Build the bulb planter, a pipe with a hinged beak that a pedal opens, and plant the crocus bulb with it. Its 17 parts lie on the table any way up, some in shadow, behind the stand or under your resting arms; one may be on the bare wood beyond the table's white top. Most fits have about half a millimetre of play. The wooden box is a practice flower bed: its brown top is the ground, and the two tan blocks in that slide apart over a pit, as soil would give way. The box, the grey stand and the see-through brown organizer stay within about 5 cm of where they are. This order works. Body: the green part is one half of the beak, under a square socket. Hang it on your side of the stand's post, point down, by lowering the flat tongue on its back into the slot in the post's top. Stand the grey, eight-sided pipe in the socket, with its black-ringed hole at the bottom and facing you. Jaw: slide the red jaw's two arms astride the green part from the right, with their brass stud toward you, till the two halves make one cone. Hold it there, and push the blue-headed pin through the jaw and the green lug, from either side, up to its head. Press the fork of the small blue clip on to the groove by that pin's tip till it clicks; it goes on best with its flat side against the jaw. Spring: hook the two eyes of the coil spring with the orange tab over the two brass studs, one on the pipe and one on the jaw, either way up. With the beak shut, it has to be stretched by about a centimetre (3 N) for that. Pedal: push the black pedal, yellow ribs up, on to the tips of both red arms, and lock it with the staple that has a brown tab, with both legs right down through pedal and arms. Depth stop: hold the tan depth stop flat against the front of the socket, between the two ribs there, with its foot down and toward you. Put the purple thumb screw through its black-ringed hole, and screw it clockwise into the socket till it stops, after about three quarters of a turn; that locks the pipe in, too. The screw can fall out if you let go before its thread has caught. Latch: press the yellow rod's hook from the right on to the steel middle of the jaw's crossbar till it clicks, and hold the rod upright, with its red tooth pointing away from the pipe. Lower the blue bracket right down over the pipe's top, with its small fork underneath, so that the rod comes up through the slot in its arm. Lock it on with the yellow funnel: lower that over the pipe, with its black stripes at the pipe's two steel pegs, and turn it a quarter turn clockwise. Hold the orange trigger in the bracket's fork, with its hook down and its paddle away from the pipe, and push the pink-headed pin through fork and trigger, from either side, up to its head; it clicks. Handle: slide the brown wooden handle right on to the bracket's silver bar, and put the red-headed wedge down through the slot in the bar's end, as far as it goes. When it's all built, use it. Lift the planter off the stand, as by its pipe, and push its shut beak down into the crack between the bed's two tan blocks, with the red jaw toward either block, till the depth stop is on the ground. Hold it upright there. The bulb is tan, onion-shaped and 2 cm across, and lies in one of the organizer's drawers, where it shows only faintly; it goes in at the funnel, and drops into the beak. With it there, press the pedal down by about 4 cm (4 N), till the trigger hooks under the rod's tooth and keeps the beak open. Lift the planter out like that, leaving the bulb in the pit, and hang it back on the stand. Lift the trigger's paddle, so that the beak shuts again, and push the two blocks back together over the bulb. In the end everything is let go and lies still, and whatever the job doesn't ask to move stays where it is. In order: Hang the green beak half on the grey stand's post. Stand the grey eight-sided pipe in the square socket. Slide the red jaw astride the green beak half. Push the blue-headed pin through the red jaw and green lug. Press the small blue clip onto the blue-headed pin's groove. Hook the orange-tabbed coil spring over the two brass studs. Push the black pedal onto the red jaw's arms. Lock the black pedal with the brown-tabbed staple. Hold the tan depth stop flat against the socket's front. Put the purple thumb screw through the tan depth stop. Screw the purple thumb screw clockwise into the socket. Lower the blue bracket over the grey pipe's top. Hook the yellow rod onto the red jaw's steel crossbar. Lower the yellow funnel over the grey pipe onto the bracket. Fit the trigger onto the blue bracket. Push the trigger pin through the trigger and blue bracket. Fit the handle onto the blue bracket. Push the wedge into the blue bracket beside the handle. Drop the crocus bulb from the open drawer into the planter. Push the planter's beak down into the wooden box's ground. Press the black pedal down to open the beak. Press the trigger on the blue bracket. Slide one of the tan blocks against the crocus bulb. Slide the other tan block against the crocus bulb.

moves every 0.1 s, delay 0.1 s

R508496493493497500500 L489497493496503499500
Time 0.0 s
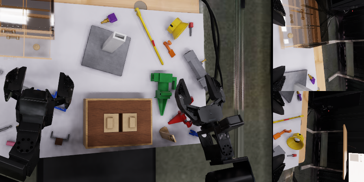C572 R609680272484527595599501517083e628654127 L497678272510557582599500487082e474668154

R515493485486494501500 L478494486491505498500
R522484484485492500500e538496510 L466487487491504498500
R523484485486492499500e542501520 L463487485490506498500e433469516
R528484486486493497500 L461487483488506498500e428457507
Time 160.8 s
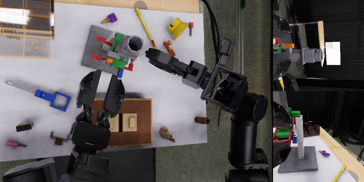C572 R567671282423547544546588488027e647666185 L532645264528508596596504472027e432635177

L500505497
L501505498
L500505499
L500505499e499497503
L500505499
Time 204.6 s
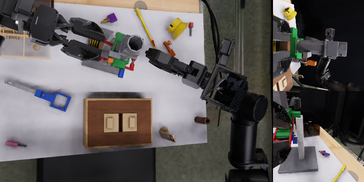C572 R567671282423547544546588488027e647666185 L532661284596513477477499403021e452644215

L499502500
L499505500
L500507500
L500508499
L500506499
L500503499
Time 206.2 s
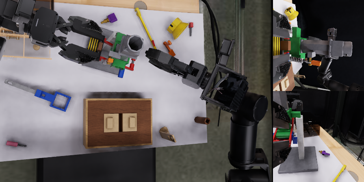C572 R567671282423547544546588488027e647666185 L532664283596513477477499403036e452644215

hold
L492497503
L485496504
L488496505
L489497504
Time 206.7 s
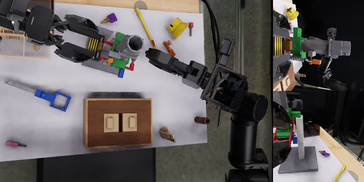C572 R567671282423547544546588488027e647666185 L529663284596513477477499403036e452644215

L488497503
L487497504
L490498504
L492498503e495492502
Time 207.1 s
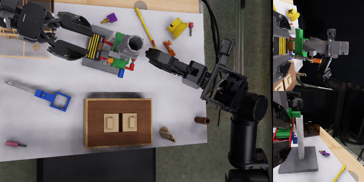C572 R567671282423547544546588488027e647666185 L525663285596513477477499403036e452642216

L492498503e494491502
L491499503
L492500502
L495499501
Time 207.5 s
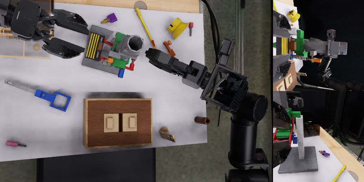C572 R567671282423547544546588488027e647666185 L522662286596513477477499403036e451640217

L498499501
L499499500
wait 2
R505507498504502493500
R509514497507504486500
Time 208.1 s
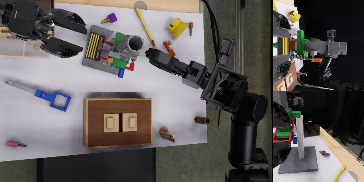C572 R568673282426549546550586489027e647666184 L521662286596513477477499403036e450640217

R510514494509504484500
R511513493509503484500
R513514491510503485500
R514515490510503485500
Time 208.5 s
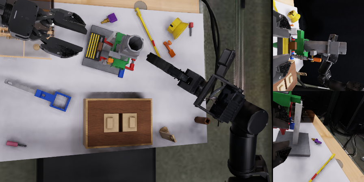C572 R574679281442557558568573497027e647667176 L521662286596513477477499403036e450640217

R515515487510503485500
R516513486510503485500
R519512483510502485500
R521511481511502486500
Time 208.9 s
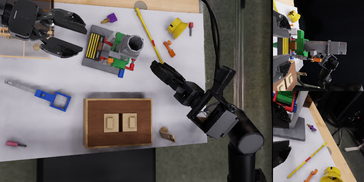C572 R581685277458559569583556503027e648664163 L521662286596513477477499403036e450640217

R525510478511502486500
R525510474510501487500
R516506482506500492500
R515505480505500493500
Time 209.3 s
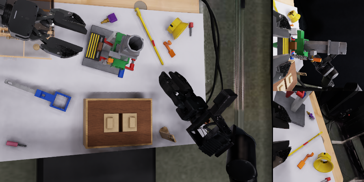C572 R591689269469555578591540508027e650657146 L521662286596513477477499403036e450640217

R522502478508501490500
R520504474506500491500
R518503472506499493500
R521500470507498493500
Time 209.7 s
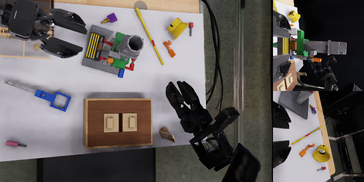C572 R600689262476548585596526512027e653645133 L521662286596513477477499403036e450640217

R521502465506498493500
R514503477503499495500
R512504476502499497500e504469485
R515499472505498496500e502462482
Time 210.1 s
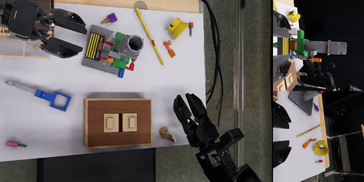C572 R606688252477542588597518516027e654630122 L521662286596513477477499403036e450640217

R517503463505497495500
R512505474502498497500
R510505474501498498500
R509500469504497497500
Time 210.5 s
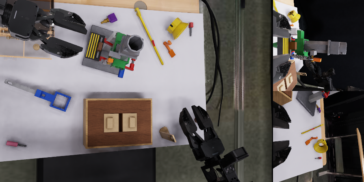C572 R611687242475537589597513522027e653618116 L521662286596513477477499403036e450640217

R510504461504496497500
R507505474502498498500
R504508474502498498500
R499506469504495499500
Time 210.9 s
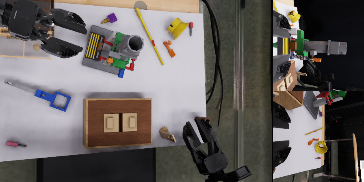C572 R613687230472532591596508527027e650610112 L521662286596513477477499403036e450640217

R499513460502495498500
R501509474501497498500
R496512476501497499500
R490514473503495499500
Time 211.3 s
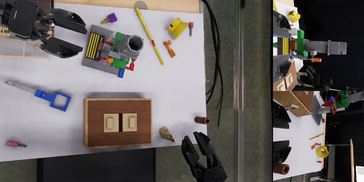C572 R612690219466529590594504534027e648609110 L521662286596513477477499403036e450640217

R488519470502495499500
R493513480501497500500
R493511485501498500500
R491510486501497499500
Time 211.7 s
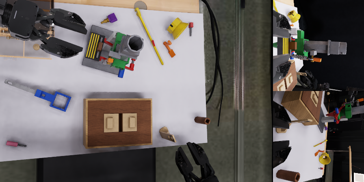C572 R608695210462527588592503539027e645612110 L521662286596513477477499403036e450640217

R491511487
R494508490501498500500
R494507492
R495506493500498499500
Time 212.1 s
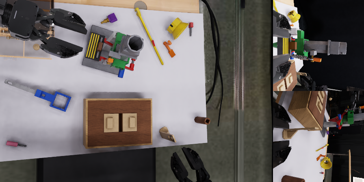C572 R605699205459526587591502542027e643614109 L521662286596513477477499403036e450640217

R496505494
R497504495
R496504494501499500500
R496504495
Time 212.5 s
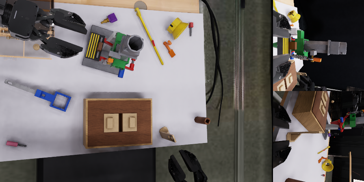C572 R604700203458526587590501544027e643616109 L521662286596513477477499403036e450640217

R498504497
R498502499
hold
hold
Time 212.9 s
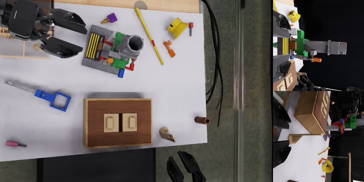C572 R603701202458526587590501544027e642617109 L521662286596513477477499403036e450640217

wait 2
R494496511
R489492523
R491491519
R492492517500500500500
R492495518
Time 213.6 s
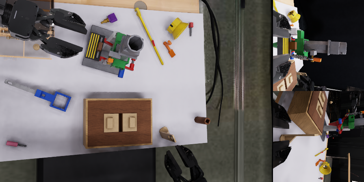C572 R600700209458527586590501544027e642617109 L521662286596513477477499403036e450640217

R492492519
R493497515
R494500512
R495501510e504506504
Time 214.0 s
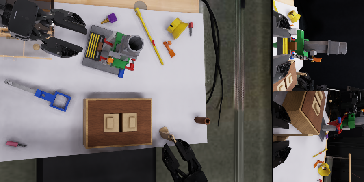C572 R597699214457527586590501544027e642619110 L521662286596513477477499403036e450640217

R496501509e505506504
R496501506
R497501506
R497501507
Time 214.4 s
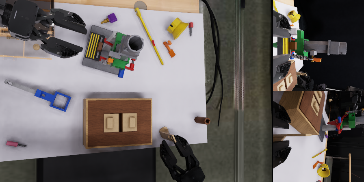C572 R596700217458527586590501544027e643621111 L521662286596513477477499403036e450640217

R497501508
R498500505
R499499502
hold
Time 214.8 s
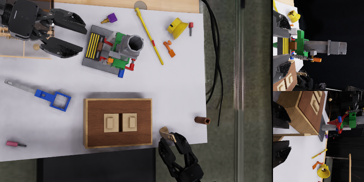C572 R595700219457527586590501544027e643622111 L521662286596513477477499403036e450640217

hold
hold
R500500500500500499474
R500500500500500499474
R500500500500500500481
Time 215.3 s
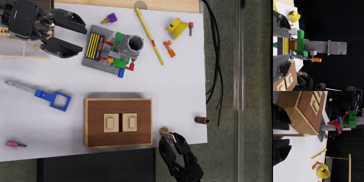C572 R595700219457527586590500544005e643622111 L521662286596513477477499403036e450640217

hold
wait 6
R500487500
R500473500
R502472506504495496496
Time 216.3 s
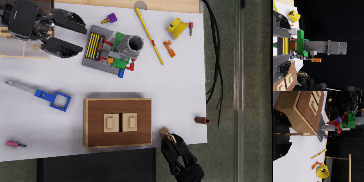C572 R595695219457527586590500544005e644620111 L521662286596513477477499403036e450640217

R504480511507490492496
R506486514508487490496
R506486515509487489496
R506486516510487488496
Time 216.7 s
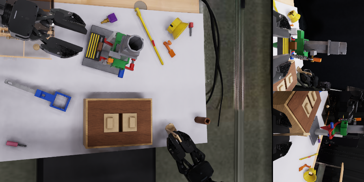C572 R596689223447525581581485557005e651617114 L521662286596513477477499403036e450640217

R505485517510486488496
R505485517510486489496
R506485517510486489496
R506485515509487488496
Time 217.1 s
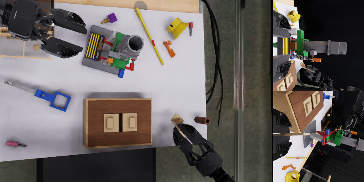C572 R598684229435523573564466568005e659618120 L521662286596513477477499403036e450640217

R506485515509487487496
R504484515510487488496
R504484515510487488496
R505484515510487487496
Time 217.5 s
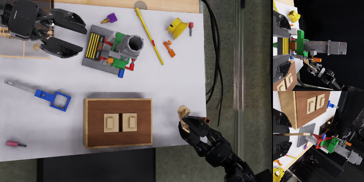C572 R600679234427527563544448573005e666618127 L521662286596513477477499403036e450640217

R505484515510487487496
R504483515509487487496
R503483514509487487496
R503482514510488487496
